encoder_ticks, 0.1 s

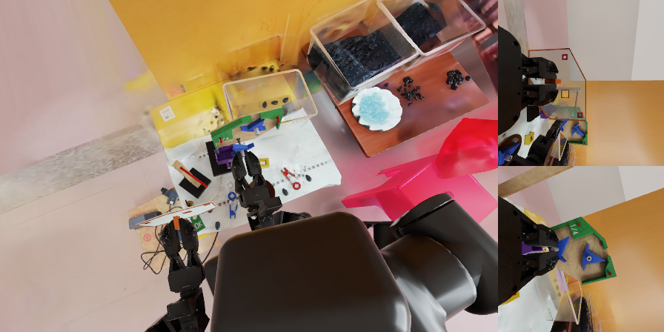R joints 8 -16 54 -99 -6 -28 -66, 376 -65 181, 98 -20 0, -19 -94 -29, 13. L joints 25 70 -54 -126 4 -37 63, 261 185 237, 98 -20 0, -20 -98 0, 12. Camera 158 26 900, 24 -13 -96, -45 -89 1
2139,1862,2668,922,1984,1724,1301,13,2334,2848,1435,611,2092,1630,2770,12

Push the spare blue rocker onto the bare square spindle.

2130,1861,2666,924,1974,1729,1306,0,2334,2848,1435,611,2092,1630,2770,0
